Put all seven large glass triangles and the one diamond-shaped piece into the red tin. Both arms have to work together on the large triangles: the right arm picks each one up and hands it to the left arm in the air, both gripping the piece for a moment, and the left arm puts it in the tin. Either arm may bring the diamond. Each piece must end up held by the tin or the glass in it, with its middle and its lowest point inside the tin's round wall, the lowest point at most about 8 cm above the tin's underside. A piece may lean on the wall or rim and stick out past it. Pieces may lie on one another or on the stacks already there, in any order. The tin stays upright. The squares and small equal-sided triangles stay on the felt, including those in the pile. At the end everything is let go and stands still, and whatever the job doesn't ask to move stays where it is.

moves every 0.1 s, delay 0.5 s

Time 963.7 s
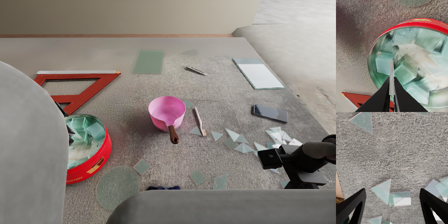C545 R576617300489599497504504600068e609506244 L420601330522593531436537433004e409505246

R521524490500503492500 L476502503500494501500
R521528487499503492500 L472502503499494502500
R511517491499501496500e499507512 L485500503500496501500
R505516495e498506513 L494499503
R504513507502500498500 L496499502500499499500
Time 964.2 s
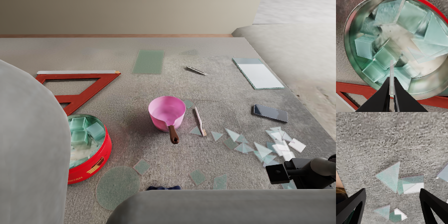C545 R587624295502600499509501600068e610507244 L406604330514594531442534426004e409506247

R502512513504499498500 L495499503
R501512500 L497498502500499500500
R505512496 L498498502
R504509499 L499498502
R502508500 L499498502
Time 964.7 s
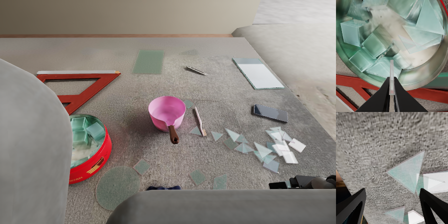C545 R594635289510599496513502599068e611512250 L396605330509594532446532422004e408507249

R502508500 L501497502
R503508500 L501496503
R503508500 L501496503
R502505500 L501496503
R501502500 L501497503
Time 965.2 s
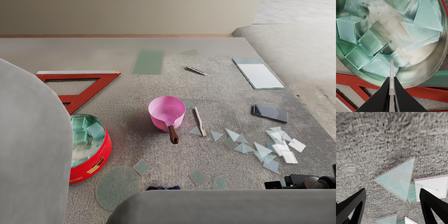C545 R594640290511599499512500599068e611516254 L394606330509595531447531421004e408507250

R502500500 L502497502
R502500500 L502497502
R503500500 L501497502
R502500500 L501497502
R502500500 L502497502
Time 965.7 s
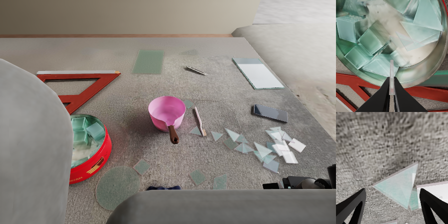C545 R594643290511599498512500599068e611518256 L394606330508595531447531421004e408508250

R502500500 L502497502
R502500500 L501497502
R502500500 L501497502
L501497502
L501497502
L501497502
L501497501
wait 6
R500500500502500502500
R500500500505501504500
R500500499509502507500
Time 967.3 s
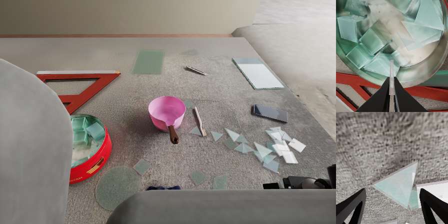C545 R594643291512599499513500599068e611518256 L394606331509594532447532421004e408508250

R503500497511503509500
R504503496508502506500
R503505496504501503500
R499504498
R498503499
R498501501
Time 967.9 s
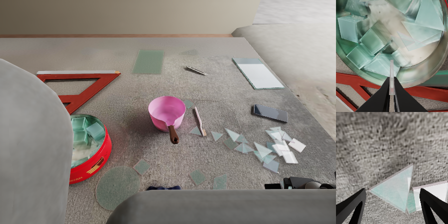C545 R593643291504600508514491599068e612518255 L394606331509594532447532421004e408507250

R497500502
R498499503
R498499502
R498499502
R498499502
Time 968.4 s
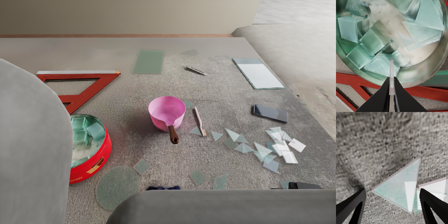C545 R595646290501599514516486598068e612518253 L394606331509594532447532421004e408508250

R498499501
R498499502
R498499502
R498499502
R498499501
R498499502
R498499502
R497499502 L500509500
R496499502 L500519500
R496499503 L500531500
R496499502 L500538499
R496499502 L500538498
R496499502501500501495 L501539497
R496499502501500501495 L500539498
R496499503501500501490 L500531498
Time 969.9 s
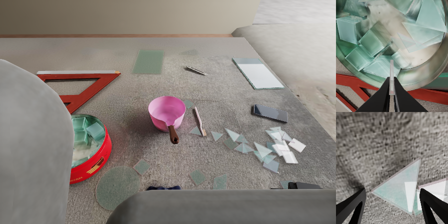C545 R595646290501599514516486598068e612518254 L395609332509594532447532421004e407510252

R497499503501499501490 L501523498
R497499502500499501490 L499519499
R497498501500499501490 L498515500
R498498501500500501490 L499511500
R498495501500500501490 L498504500500499501524
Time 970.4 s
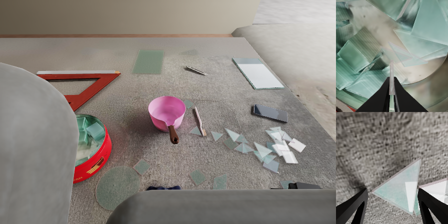C545 R595646290501599514517486598061e612518254 L395626331510594532448532421004e406518258

R498491501500499500495 L496500498500499501524
R495481501500499502495 L493495494500500501516
R491472503500499503495 L492492490
R485462506500498507505 L491479489
R478455510500497510500 L495468490
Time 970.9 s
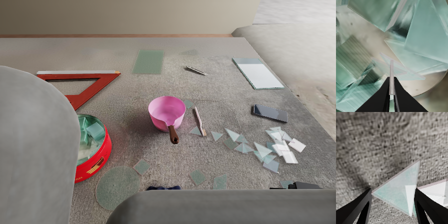C545 R594646290500599514517486598053e612517253 L395634331510594531448532421008e405523260

R474452513500497511500 L498453497
R471452515500497511500 L500445498500501500500
R464458520500497513500 L515451500501505499500
R459465522500497513500 L526459503501508498500
R461477519500497511500 L535473504501510497500
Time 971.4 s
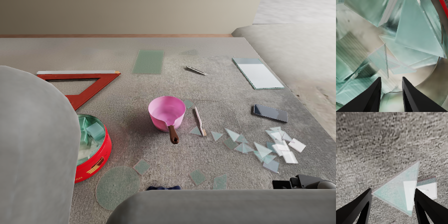C545 R589634292493599513516488598053e610510246 L393629328510595531448531421026e406519258

R461484517500496510500 L535483503501510497500
R463488514499496509500 L533487503500510498500
R473490510500497506500 L522491501499508499500
R473490509500497506500 L523491502500508498500
R471489512499498507500 L528489503501509498500
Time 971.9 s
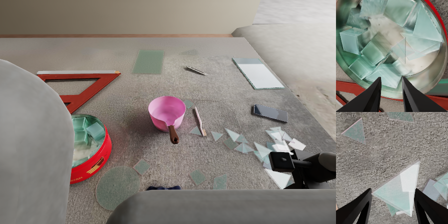C545 R574616300473595512515492599053e607503238 L401607328515594531442534426026e408507249

R465487516500497508500 L536487505501511497500
R473491509499497506500 L525490504501508499500
R474492508499497506500 L524490505501508499500
R471490511499497507500 L529489504500509498500
R466489513500497508500 L537487505501511497500
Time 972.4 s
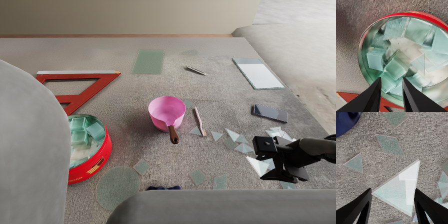C545 R560611307460591510513494599053e609505244 L415601329525593529434538435026e409506248

R477493508499498506500 L527491504501508498500
R479494509499498505500 L525490504500508498500
R475491513499498506500e496503520 L530488504500509498500
R467489515500497508500e495504524 L536486506501510497500
R476490512501497506500 L527490504501508497500
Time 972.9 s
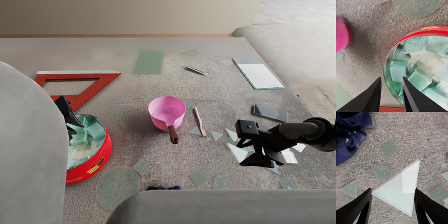C545 R546606314449585509509495599053e610509252 L430596331533591525426541446026e409506249

R475489512501498506500 L526491504501508498500
R473489514500498507500 L531489504501509497500
R467487515500497508500 L538486505501511496500
R476492509500498506500 L527490503500508498500
R476492508500498506500 L527490503500508498500
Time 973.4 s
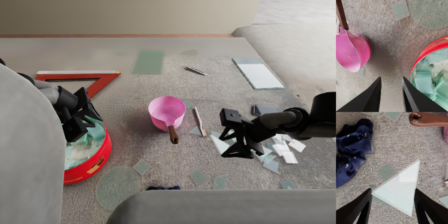C545 R533603320440579505507499600053e609512261 L445591333541589520421545458026e408507252

R473491513500498507500 L531489503501509498500
R467488516500497509500 L537486505502511497500
R475491509500497507500 L527490503501508498500e498511513
R478493507500498506500 L527490503500508497500e498513515
R476491510500498506500 L530495500498509497500
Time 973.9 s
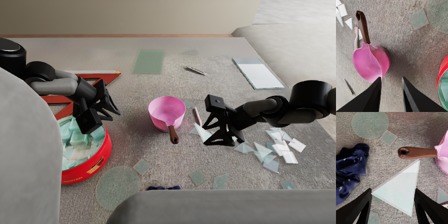C545 R521598326431573504505499600053e608516270 L458586335547587515419549470026e408509257

R472489512500498507500 L533496500498510497500
R478491507500498505500 L527492502501507497500
R486495503500498504500 L521496503501505498500
R492496504 L520499503500505499500
R493496504 L521500503500505499500
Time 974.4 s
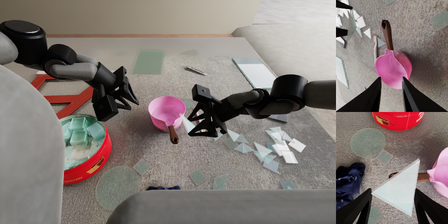C545 R510595332424565502502500600053e605521278 L473579337553584509417554484026e408513264

R493496502500499502500 L516500502501504499500
R495497501 L512500502501503499500
R497498501 L509500502
R497497500 L507503501
R498498500 L505505501500501501500
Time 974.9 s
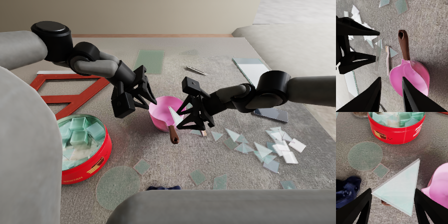C545 R502592336420560501500500600053e603525283 L485578338557582502418557493026e410518272

L505506502
L506507501
L504507501
L502505501
L500504501
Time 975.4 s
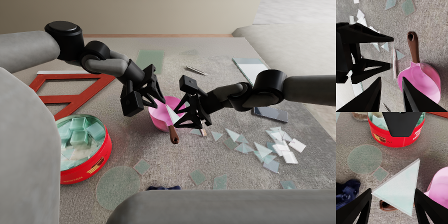C545 R500591337419558500500500600053e602526284 L491577338559581500419559497026e411521275

L500504501
L500504500
L500504500
L499504501
L499504501
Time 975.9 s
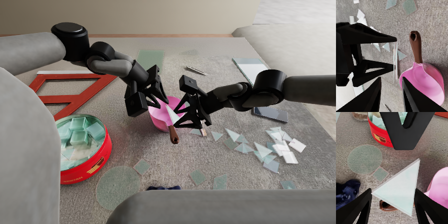C545 R500591337419558500500500600053e602526284 L493578339559581500419559498026e412522277

L499504500
L499504500
L499504500
L499504500
L499504501
L499504501
L502508500
R500499499 L505512500500500500500
L509519499501501500500
L513523498
L514522497
L513519497
L509513499
L507509499
L504505500500500499495
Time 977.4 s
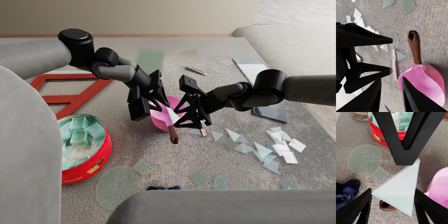C545 R500591337419558500500500600053e602526284 L494583339558582501418558499026e412524278

L502503500500500499495
L501502499500500500490
L501502499500500500490
L500502500500500500491
L500502500500500500494
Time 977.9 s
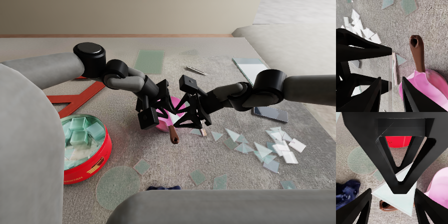C545 R500591337419558500500500600053e602526284 L498589339558581501419558499026e413529280

L501502500500500500495
L501502499500500500495
L501502499
L501502500
L500502500
